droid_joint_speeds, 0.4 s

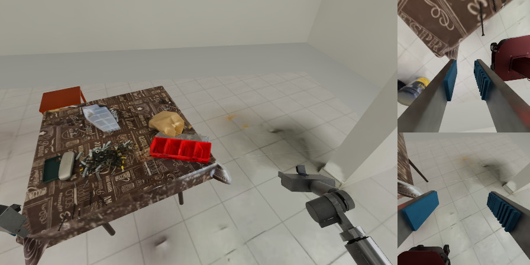R joints 115 -87 71 76 -6 -54 -157, 519 -381 92, 73 -2 -68, -2 -100 0, 74. L joints -86 -42 89 -107 -49 98 -2, 284 585 103, 0 -1 -100, -18 -98 1, 25. Torso joints 222. Base. Head 0 43. Camera 57 2 761, 73 0 -68, 1 -100 0

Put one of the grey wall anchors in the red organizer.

[0.00, 0.00, 0.00, 0.00, 0.00, 0.00, 0.00, 0.00, 0.00, 0.00, 0.00, 0.00, 0.00, 0.00, 0.00, 0.66, 0.000, 0.044, -0.023, -0.022, 0.00, 0.00]
